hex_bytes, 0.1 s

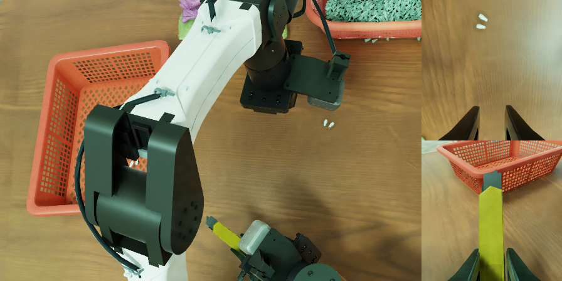R -166 773 199, -77 26 58, 60 0 80, 20. L -99 753 407, 1 100 3, -28 3 -96, 19. Camera 852, -24 88 41, 96 27 0

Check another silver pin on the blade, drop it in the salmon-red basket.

800800800800800800FFF88180A92679F7FE7FAC7C
